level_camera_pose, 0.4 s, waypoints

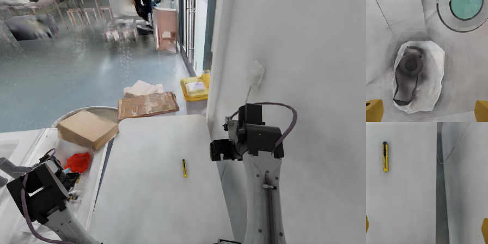R 159 494 339, -3 88 47, 100 1 6, 94. L -566 834 355, -9 99 6, 3 -6 100, 73. Camera 815, -1 71 71, 100 1 0
R540623335497588547600501506094 L358708339491599506503494600073

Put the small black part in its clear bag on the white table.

L359712336493600499504501600074
